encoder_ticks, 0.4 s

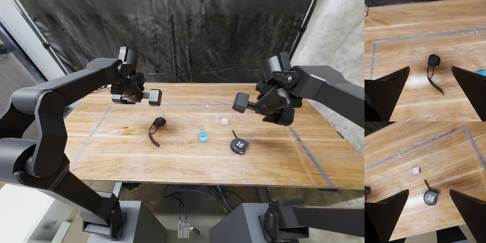R joints 4 78 69 -54 3 23, 326 -237 181, 47 -2 -88, -31 -94 -14, 86. L joints -7 93 81 -47 0 0, 404 203 178, 51 -6 -86, -11 -99 1, 86. Camera -54 22 545, 69 2 -72, 2 -100 -1
2097,2933,2838,1433,2087,2315,86,1973,3101,2966,1513,2050,2043,86

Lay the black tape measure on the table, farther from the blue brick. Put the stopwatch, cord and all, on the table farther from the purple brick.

2131,3094,2805,1399,2098,2557,86,1924,3408,3190,1395,2047,2046,86
